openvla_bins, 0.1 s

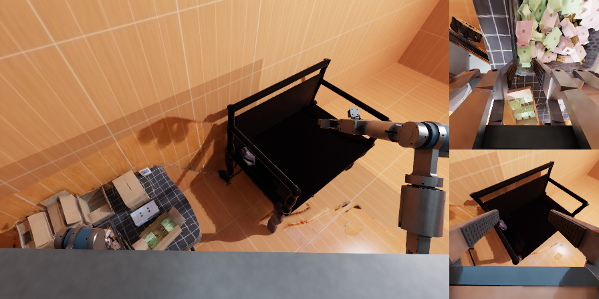R 407 -106 814, 0 -21 98, 100 1 0, 93. L -444 440 871, -4 56 83, -58 -69 44, 33. Base. Camera 1048, 0 -61 -79

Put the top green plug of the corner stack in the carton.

128 128 128 128 128 128 253 128 127 129 129 127 126 80 128 128 128
